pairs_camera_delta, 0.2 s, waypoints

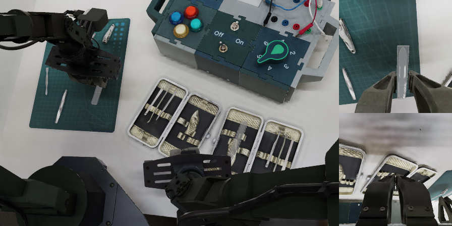R 27 84 677, -5 -16 99, -100 7 -4, 0. L -158 -67 749, 16 36 92, 95 20 -25, 13. Camera 712, -18 -29 -94

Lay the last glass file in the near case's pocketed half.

R: position x=+0 y=+0 z=+5 rotation rx=+0.0 ry=+0.1 rz=+0.0 | L: position x=+7 y=+4 z=-3 rotation rx=-0.3 ry=+0.2 rz=+0.9 grip=-4
